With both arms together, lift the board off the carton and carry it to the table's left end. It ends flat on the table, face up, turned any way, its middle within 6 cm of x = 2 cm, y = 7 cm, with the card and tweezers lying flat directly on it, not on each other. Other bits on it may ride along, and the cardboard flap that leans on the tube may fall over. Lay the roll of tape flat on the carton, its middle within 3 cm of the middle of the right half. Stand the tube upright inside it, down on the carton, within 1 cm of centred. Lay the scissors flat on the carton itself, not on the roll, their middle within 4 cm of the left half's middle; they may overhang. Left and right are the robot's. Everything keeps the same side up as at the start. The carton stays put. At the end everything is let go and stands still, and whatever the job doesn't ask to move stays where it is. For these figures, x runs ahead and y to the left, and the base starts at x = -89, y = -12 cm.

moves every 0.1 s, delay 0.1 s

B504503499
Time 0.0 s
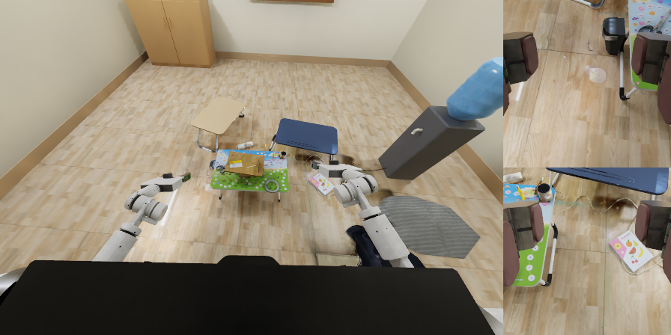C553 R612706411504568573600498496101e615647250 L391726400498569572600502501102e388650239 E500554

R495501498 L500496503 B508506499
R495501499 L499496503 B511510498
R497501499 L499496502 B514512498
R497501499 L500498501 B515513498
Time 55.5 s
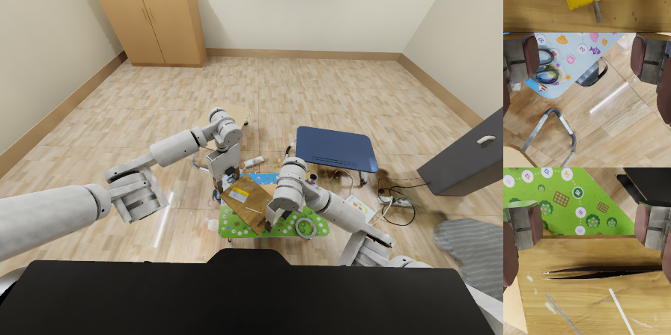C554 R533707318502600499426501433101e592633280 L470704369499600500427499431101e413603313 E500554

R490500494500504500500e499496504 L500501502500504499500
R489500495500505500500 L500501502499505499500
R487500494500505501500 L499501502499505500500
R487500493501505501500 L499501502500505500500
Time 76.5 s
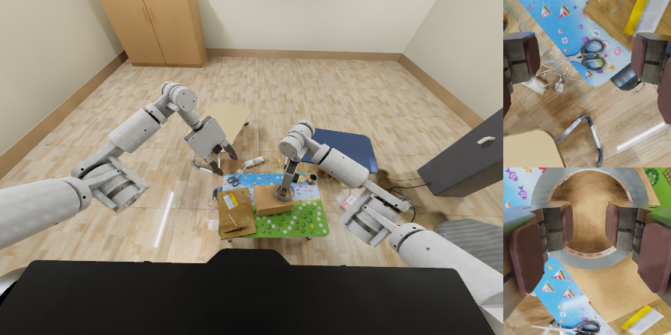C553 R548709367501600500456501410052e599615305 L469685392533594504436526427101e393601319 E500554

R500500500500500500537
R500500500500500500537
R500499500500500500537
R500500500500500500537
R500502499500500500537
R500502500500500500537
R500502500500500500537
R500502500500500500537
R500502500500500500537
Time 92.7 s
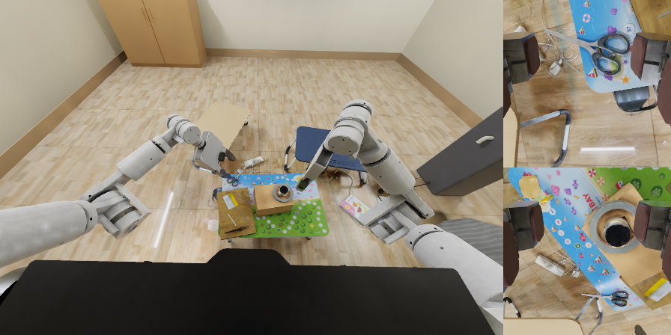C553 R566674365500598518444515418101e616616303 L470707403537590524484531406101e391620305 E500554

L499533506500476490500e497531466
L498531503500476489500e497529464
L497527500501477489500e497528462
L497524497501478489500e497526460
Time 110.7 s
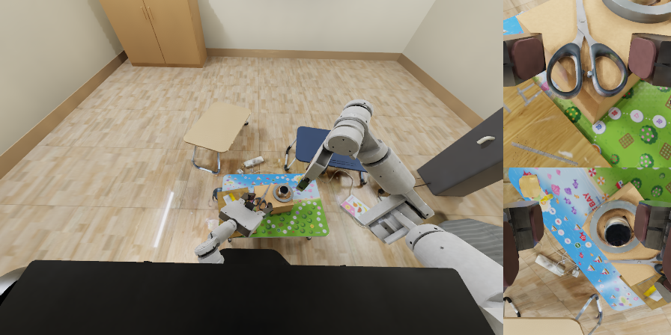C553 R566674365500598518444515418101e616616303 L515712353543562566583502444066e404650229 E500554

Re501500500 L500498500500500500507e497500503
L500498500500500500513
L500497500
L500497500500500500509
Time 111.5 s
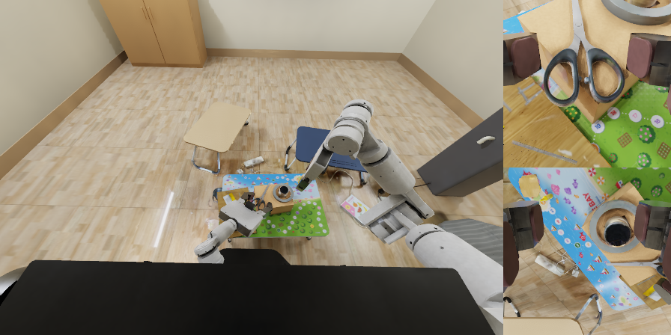C553 R566674365499598518444515418101e616616304 L515711353543562566583501444076e403651230 E500554

L500496500500500500514
Re500500500 L500496500e498500503
L501494501e502500498
Re500500500 L500496501500500500515e498500503
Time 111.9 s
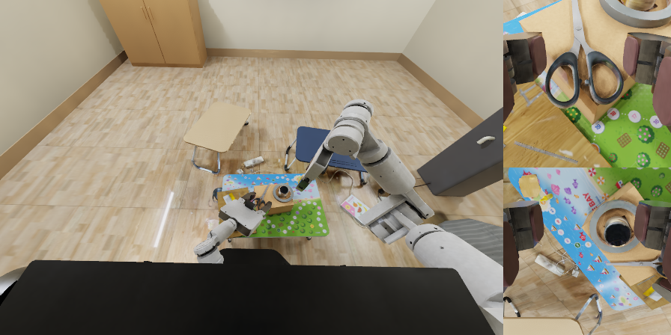C553 R566674365499598518444515418101e616616304 L515709353543562566583502444088e403651231 E500554

L500493500500500500516
Re500500500 L500494500500500500505e497500504
L501492501e499500502
L500489501
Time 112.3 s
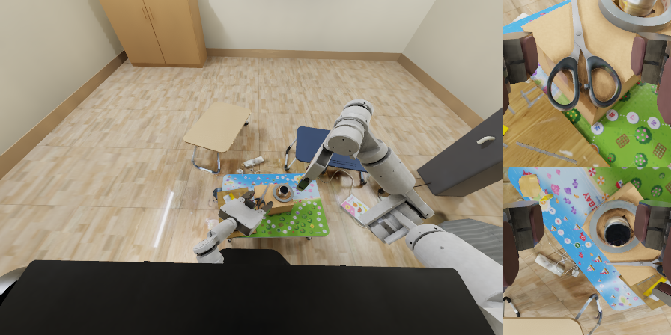C553 R566674365499598518444515418101e616616304 L515707353543562565583501444100e402651232 E500554

Re500500500 L500492500e495501507
L500492500
L500494501
L501496500
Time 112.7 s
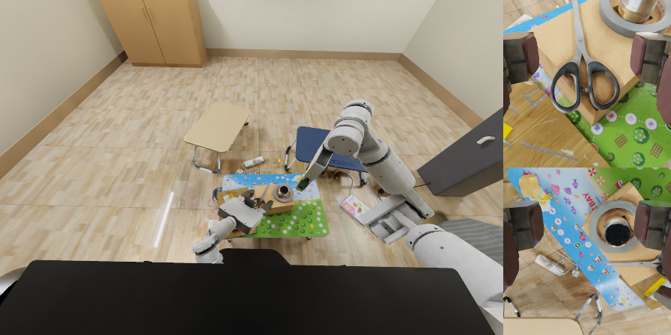C553 R566674365499598518444515418101e616616304 L515704353543562566583501445101e401651234 E500554

hold
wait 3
L498497501499500501500
L496494503497500502500
L494486506493500504500e528497510
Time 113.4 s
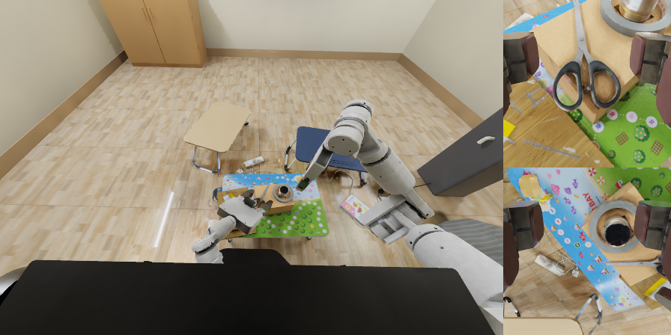C553 R566674365499598518444515418101e616616304 L513704353541565564583502444101e405650237 E500554

L492480508490500506500e541494520
L491473510487499506500
L489470512485499508500
L491469514487499507500
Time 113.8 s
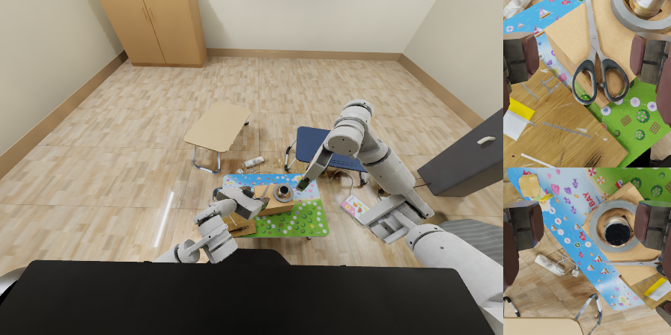C553 R566674365499598518444515418101e616616303 L508696356532581550583501444101e419647250 E500554

L493471513489500506500e526475562
L494482508492500504500e507481552
L496485510497499503500
L498493505
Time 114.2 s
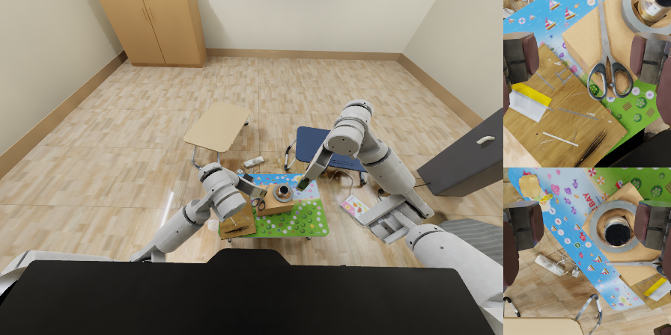C553 R566674365499598518444515418101e616616303 L506688359527587540583500444101e428640268 E500554

L501497502e497497509
Le494499506
hold
hold
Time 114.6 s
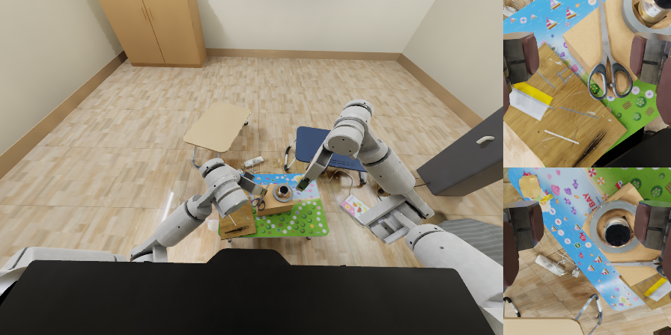C553 R566674365499598518444515418101e616616304 L506687360526588540583500444101e428638272 E500554

hold
hold
hold
hold
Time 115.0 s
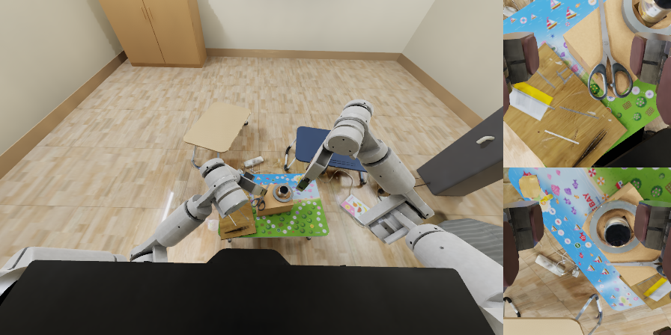C553 R566674365499598518444515418101e616616304 L506687360526588540583500444101e428638272 E500554

hold
hold
hold
hold
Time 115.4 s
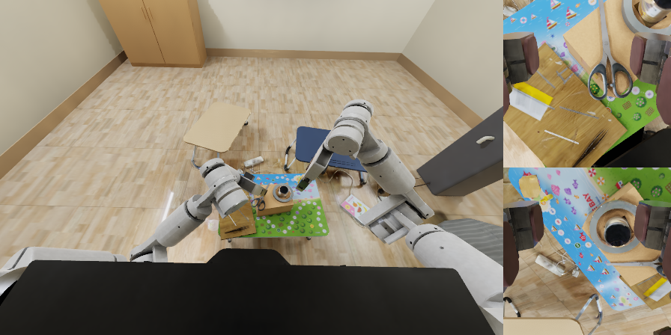C553 R566674365499598518444515418101e616616304 L506687360526588540583500444101e428638272 E500554

hold
hold
hold
hold
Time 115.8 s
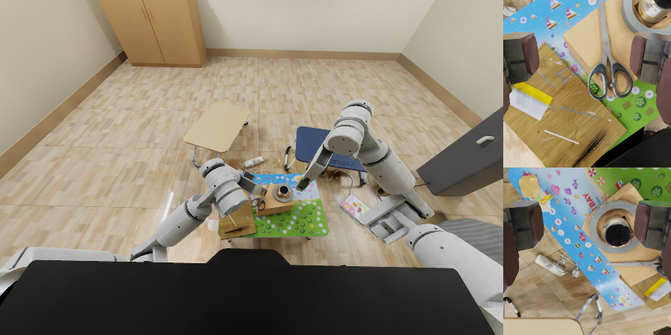C553 R566674365499598518444515418101e616616304 L506687360526588540583500444101e428638272 E500554

done
